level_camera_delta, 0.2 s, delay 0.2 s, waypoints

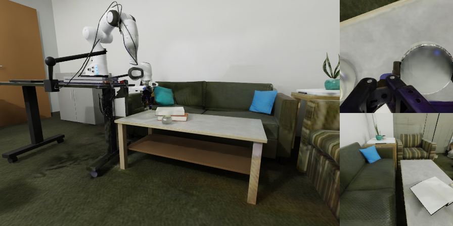R -177 218 1312, 0 100 -1, -71 1 70, 62. Camera 329, 0 19 98, 100 0 0

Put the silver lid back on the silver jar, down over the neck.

R540492485501502500460
